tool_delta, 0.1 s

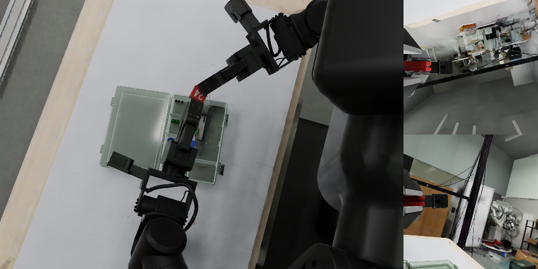R 8 900 307, -82 -8 -56, -21 97 16, 14. L -17 902 263, 29 -8 95, 21 -97 -15, 31. Camera 1103, 0 97 23, 100 0 0

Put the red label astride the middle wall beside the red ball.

R500500500500500500494 L500501507500500500501
